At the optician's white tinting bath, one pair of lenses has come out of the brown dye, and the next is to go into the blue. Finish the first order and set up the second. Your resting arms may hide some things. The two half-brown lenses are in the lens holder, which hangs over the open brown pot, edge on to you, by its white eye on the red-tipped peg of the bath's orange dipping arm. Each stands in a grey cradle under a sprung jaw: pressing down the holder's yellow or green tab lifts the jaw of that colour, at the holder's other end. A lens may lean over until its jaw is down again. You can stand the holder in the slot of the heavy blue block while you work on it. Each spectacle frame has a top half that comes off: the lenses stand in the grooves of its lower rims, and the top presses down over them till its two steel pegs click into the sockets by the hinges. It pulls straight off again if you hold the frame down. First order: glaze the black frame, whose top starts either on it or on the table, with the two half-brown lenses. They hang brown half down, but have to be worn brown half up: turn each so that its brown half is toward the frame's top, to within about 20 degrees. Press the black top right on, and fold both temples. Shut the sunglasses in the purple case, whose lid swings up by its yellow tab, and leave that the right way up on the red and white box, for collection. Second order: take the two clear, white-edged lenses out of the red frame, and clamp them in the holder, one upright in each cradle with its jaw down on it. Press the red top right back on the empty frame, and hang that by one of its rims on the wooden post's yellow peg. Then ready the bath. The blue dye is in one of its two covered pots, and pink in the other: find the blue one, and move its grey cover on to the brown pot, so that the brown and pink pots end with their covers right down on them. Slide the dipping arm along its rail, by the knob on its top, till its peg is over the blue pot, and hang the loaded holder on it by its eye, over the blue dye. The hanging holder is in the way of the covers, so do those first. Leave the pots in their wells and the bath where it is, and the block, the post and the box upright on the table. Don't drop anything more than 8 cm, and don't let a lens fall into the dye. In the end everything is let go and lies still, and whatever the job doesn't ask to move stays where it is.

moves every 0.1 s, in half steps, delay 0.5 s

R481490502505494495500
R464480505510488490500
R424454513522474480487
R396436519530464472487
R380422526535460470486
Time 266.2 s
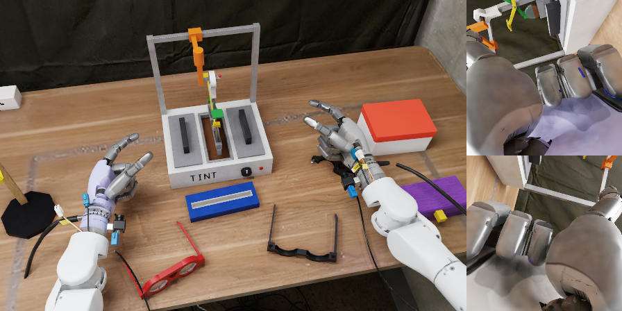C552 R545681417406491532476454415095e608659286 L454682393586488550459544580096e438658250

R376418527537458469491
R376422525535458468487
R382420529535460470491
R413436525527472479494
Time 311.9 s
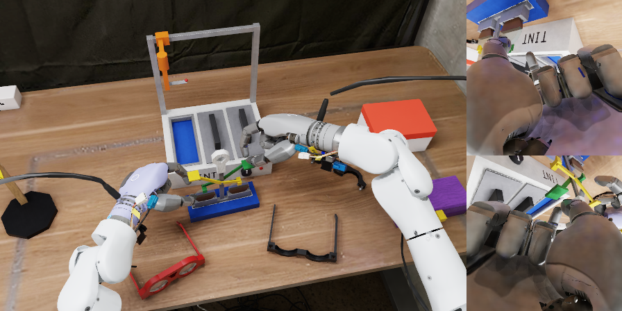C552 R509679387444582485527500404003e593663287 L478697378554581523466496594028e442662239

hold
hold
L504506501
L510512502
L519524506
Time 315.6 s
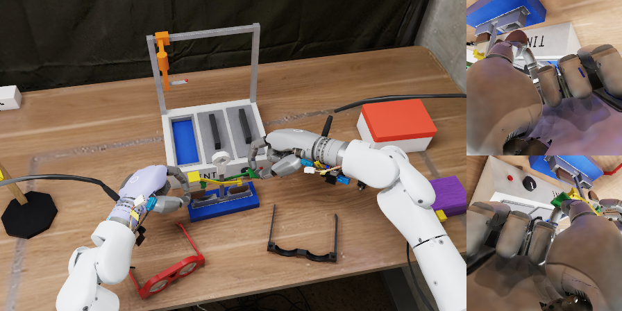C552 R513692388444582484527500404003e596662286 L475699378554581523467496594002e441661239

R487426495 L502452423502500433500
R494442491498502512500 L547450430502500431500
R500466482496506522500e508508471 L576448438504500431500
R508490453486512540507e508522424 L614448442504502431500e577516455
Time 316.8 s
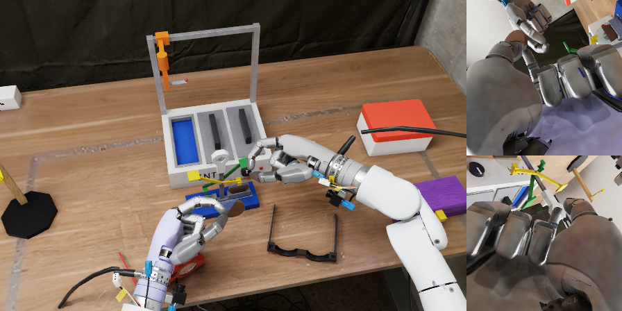C552 R511672372414547483517495402010e592667265 L499669348596485524479520596002e462665216

R503504456488508528500e498488459
R502496482495504513500e513496484
R494500491
R496496499
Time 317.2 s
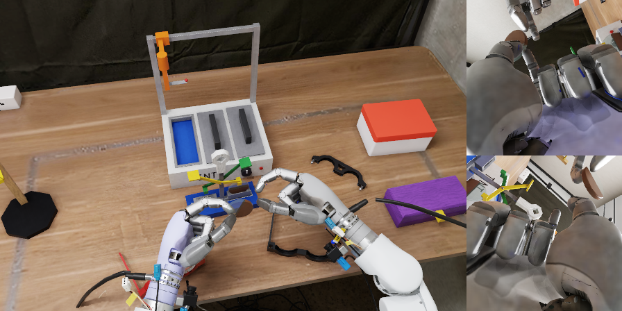C552 R515669356400501492508485401019e584666242 L501668348595480524480520596002e465665215

R500496502
R502496502
R502496502
R500496502
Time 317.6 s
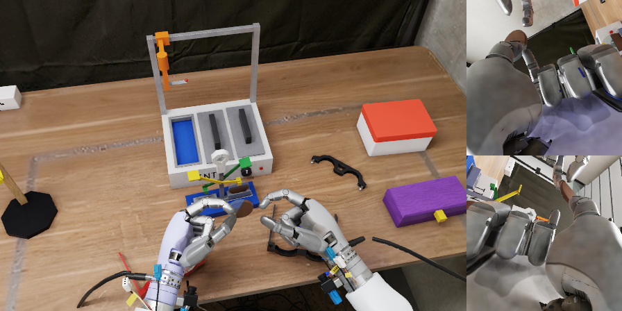C552 R516670348401483497506479402022e581664234 L501668348595480524480520596002e465665215

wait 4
R497486504507496495500
R493474505514490491500
R495478505512492492500
R499492504
hold
hold
hold
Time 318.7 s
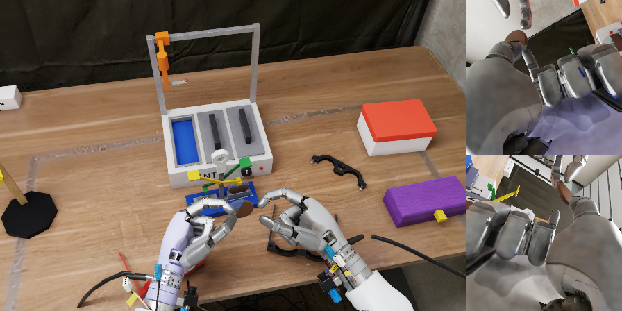C552 R515668348401485495508481402022e582664234 L502668348595480524480520596002e465665215

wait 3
R494502501
R486500499498500502500
R474498499
R462496496495500503500
R468496497
R476494497e502500498
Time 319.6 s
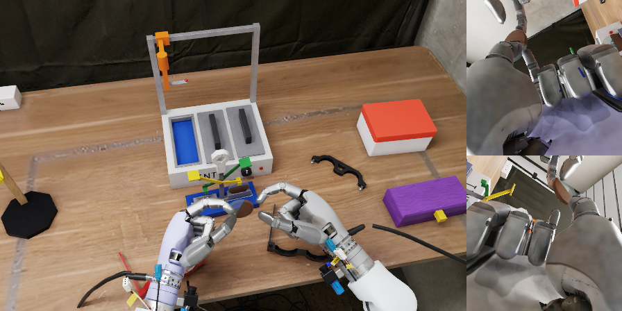C552 R514666349401488492510485402022e583665236 L502668348595480524480520596002e465665215

R490498498500502502477e508500500
R495500497500500502477
hold
hold
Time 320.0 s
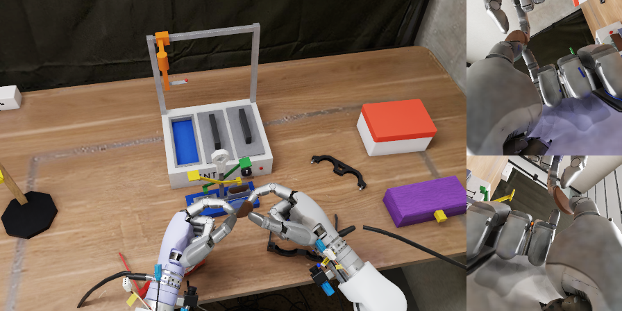C552 R509666349401487492510482402022e581665236 L502668348595480524480520596002e465665215

hold
hold
hold
hold
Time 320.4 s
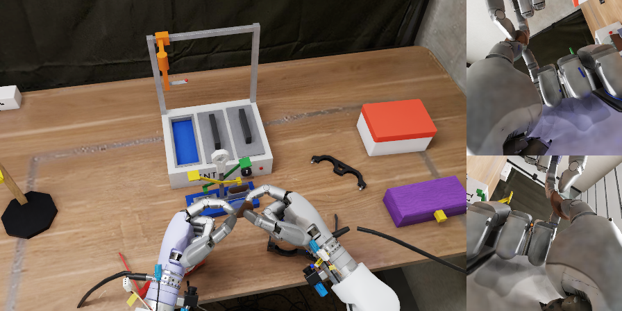C552 R507666349401486493509482402004e581665236 L502668348595480524480520596002e465665215

hold
hold
L500500500500500500522
L500500500500500500522
L500500500500500500512
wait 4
L471506492
